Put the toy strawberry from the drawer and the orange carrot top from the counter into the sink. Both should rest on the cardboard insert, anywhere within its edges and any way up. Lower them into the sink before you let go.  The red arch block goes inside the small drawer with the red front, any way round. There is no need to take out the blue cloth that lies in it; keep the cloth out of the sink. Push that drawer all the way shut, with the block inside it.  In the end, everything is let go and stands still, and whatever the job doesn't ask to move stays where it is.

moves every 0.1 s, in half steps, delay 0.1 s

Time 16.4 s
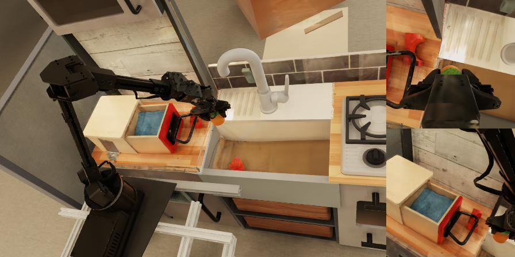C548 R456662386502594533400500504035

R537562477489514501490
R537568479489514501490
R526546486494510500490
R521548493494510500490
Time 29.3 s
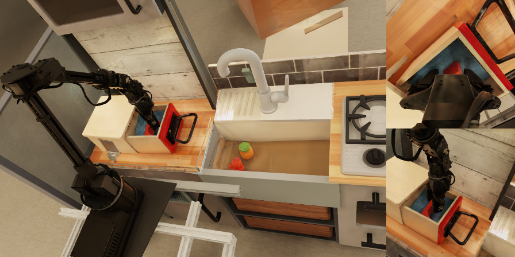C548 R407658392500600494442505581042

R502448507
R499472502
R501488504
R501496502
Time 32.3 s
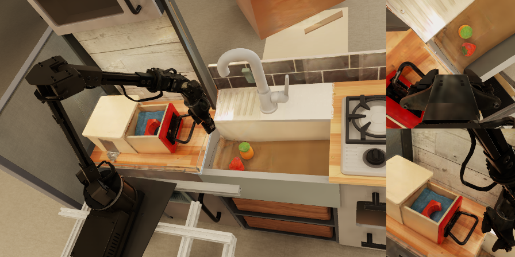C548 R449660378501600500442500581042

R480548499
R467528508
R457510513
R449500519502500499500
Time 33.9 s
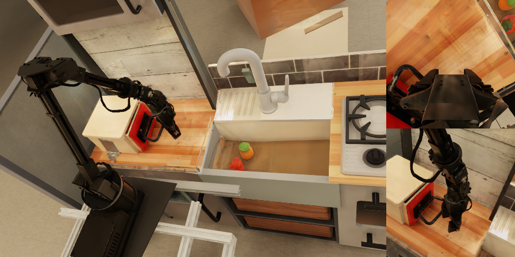C548 R420667387501600501443500582042

R474502503
R479502502
R481502503
R481502501
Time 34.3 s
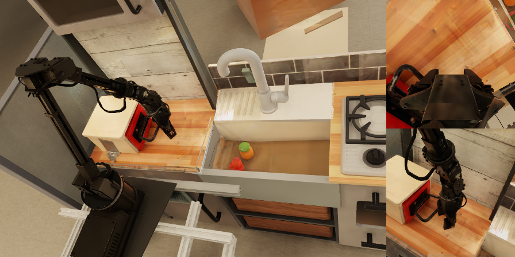C548 R417667388501600501443500582042

R479502502
R483504502
R490502499
R490502499
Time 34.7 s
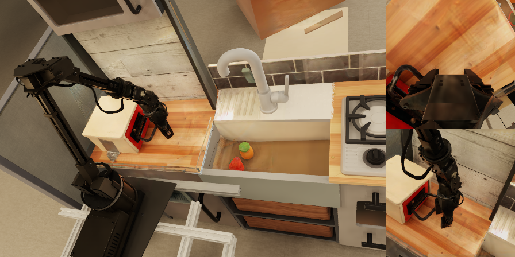C548 R415667388501600501444500583042

R490504499
R490502499
R490502499
R492502498
R492502500
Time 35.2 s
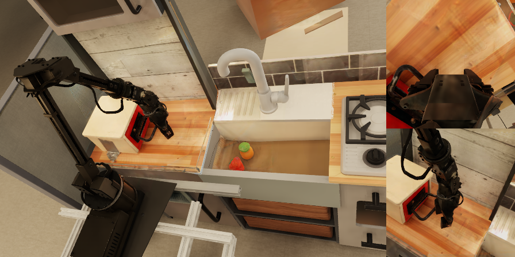C548 R415667388501600502444499583042

R494502500
R514498495
R536494491498498501500
R556482484498500501509
R570476480498502499509
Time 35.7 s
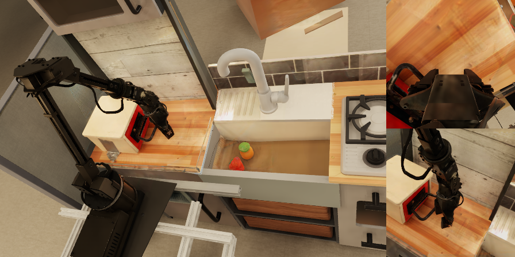C548 R416667387500600500440500580043

R566476487503504497505
R560462485
R561444481
R556448486503506497500
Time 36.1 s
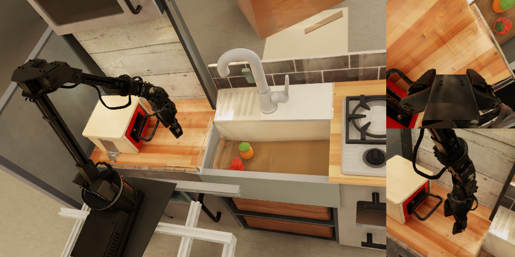C548 R425661384498600500440499580050

R546460490501506496500
R532480490
R525490492
R519496491
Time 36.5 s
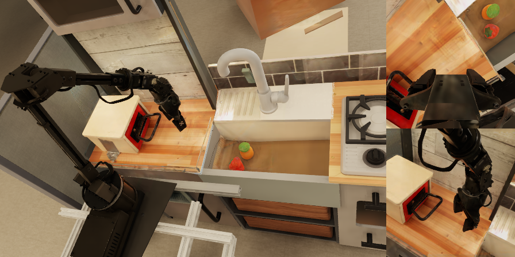C548 R429655384499600501442499582050

R519496491
R519496491
R519496491
R512498495
R507498498
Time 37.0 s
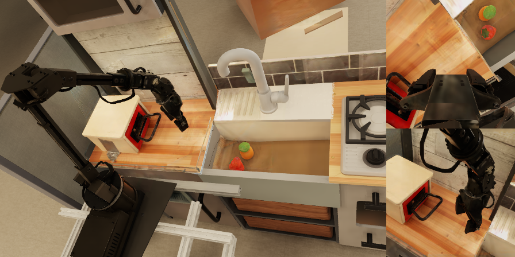C548 R431655383500600500443499582050

R504498499
hold
hold
hold
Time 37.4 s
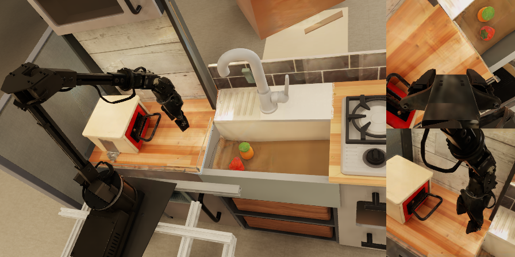C548 R431655383500600500443500582050

hold
hold
hold
hold
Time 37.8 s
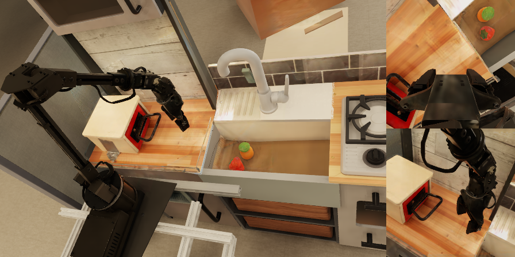C548 R431655383500600500443500582050

hold
hold
hold
hold
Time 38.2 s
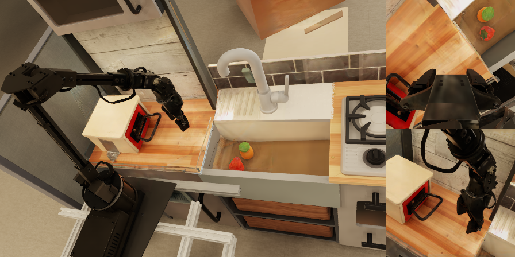C548 R432655383500600500443500582050

hold
hold
hold
hold
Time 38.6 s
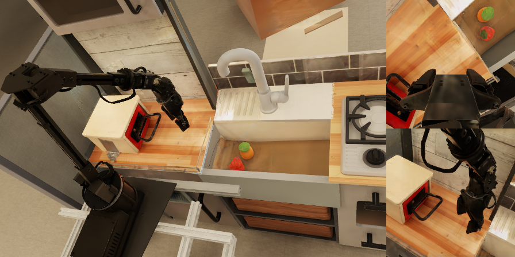C548 R432655383500600500443500582050

done
